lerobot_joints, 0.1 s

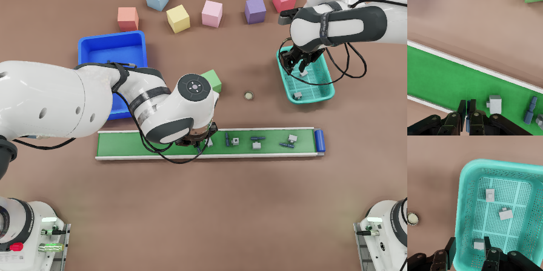R joints 26 18 -1 -123 9 135 1, 474 -277 99, -15 5 -99, 29 -95 -10, 39. L joints -67 21 3 -127 -2 146 -84, 242 39 63, -2 2 -100, 36 -93 -3, 7. Camera -86 0 1038, 34 2 -94, 0 -100 -2
{"right_j1.pos": 25.7, "right_j2.pos": 17.7, "right_j3.pos": -0.9, "right_j4.pos": -123.3, "right_j5.pos": 9.4, "right_j6.pos": 134.8, "right_j7.pos": 1.1, "right_grip.pos": 46, "left_j1.pos": -67.2, "left_j2.pos": 20.8, "left_j3.pos": 2.6, "left_j4.pos": -126.8, "left_j5.pos": -1.5, "left_j6.pos": 146.5, "left_j7.pos": -84.3, "left_grip.pos": 9}

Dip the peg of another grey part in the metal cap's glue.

{"right_j1.pos": 24.7, "right_j2.pos": 24.5, "right_j3.pos": -3.1, "right_j4.pos": -117.5, "right_j5.pos": 0.0, "right_j6.pos": 133.3, "right_j7.pos": -8.8, "right_grip.pos": 46, "left_j1.pos": -68.0, "left_j2.pos": 19.9, "left_j3.pos": 3.2, "left_j4.pos": -127.9, "left_j5.pos": -1.0, "left_j6.pos": 148.0, "left_j7.pos": -87.1, "left_grip.pos": 0}
